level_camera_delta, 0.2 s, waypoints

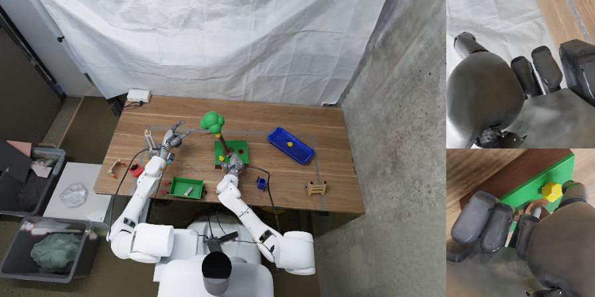R 26 1217 659, -48 75 46, -78 -13 -61, 48, tips -34 -138 236, -31 -196 238, -7 -141 131, 15 -145 126, 32 -145 125. L -173 1099 778, 92 -4 38, -33 42 84, 95, tips -60 109 237, -62 219 236, -17 134 146, 1 139 144, 16 149 121. Camera 1299, 2 86 51, 100 -2 0

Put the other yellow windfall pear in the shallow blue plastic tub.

R494505505500500500503t500500500i500500500 L500500500
